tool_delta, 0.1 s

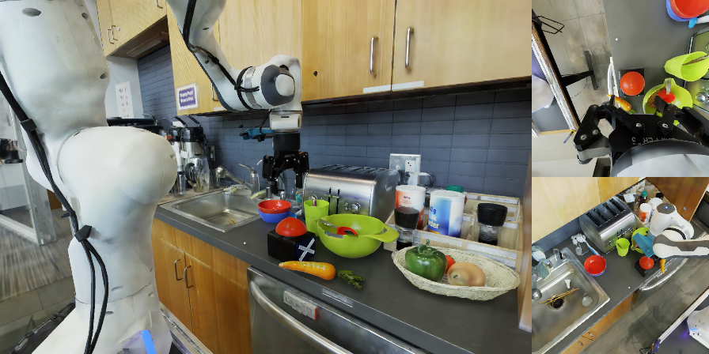R 53 179 700, -1 100 1, 80 0 60, 87. Camera 382, -1 19 98, 100 4 0

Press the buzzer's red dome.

R499497498500499500499
